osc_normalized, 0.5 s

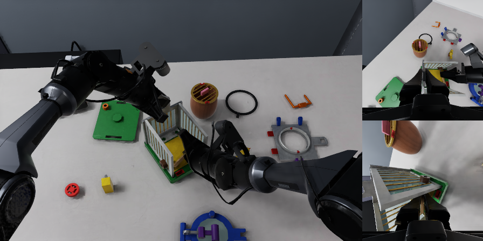R 380 -30 42, 64 33 -69, -49 -52 -70, 7. L 458 28 159, 32 -57 -76, -87 -49 0, 6. Camera -8 16 719, 59 -4 -81, -6 -100 0

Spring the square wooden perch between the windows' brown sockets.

[0.018, 0.022, 0.008, 0.067, 0.039, -0.295, 1.00, 0.000, 0.000, 0.000, 0.000, 0.000, 0.000, 1.00]
